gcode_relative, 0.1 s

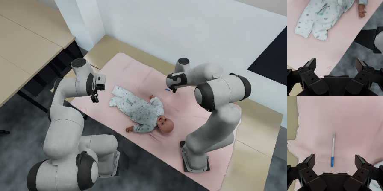R 472 -236 102, 0 0 -100, -92 39 0, 85. L 325 321 311, -1 -1 -100, -100 -1 1, 85. Camera -172 34 1244, 46 -1 -89, -5 -100 -2

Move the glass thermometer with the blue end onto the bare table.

T1 G91 G1 X-0.1 Y0.4 Z-1.1
